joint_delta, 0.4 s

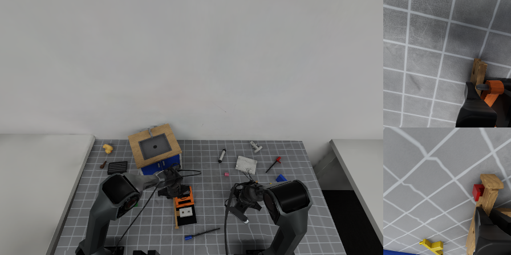R joints 18 103 -29 -48 14 -78, 245 -269 26, 20 -17 -97, 63 78 -1, 8. L joints -44 123 -66 2 40 -59, 265 54 22, 0 0 -100, 17 -98 0, 19. Camera -78 -27 965, 63 1 -78, 1 -100 0

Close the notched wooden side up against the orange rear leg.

R507446487645549345492 L500500500500500500481
